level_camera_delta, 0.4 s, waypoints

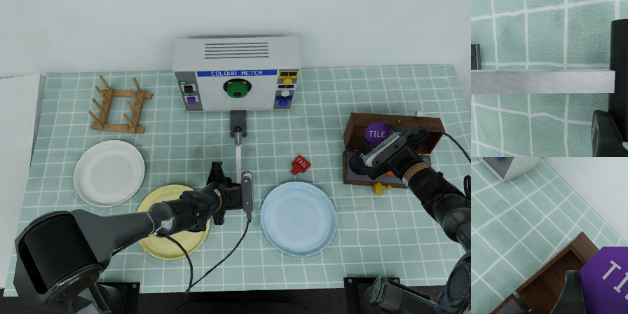R 303 708 344, -25 45 86, 71 -52 48, 50. L -39 817 259, 23 84 49, 1 50 -87, 18. Camera 858, -2 92 38, 100 2 0

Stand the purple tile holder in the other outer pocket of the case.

R575535483475545531459 L502506497498500499482
